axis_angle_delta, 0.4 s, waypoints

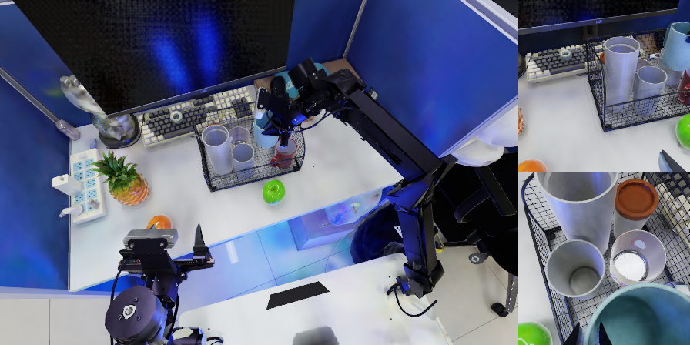R 465 -1 216, 22 63 -74, 95 -32 0, 7. L 227 252 278, 93 -21 -31, -21 -98 1, 87. Camera 67 120 773, 44 -11 -89, -24 -97 0

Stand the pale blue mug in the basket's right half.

right position: 0.6 1.0 -6.1; rotation: -0.05 0.04 1.00 4.3; gripper: 0.0
left position: 0.0 0.0 0.0; rotation: 0.70 0.21 0.68 0.1; gripper: 8.8
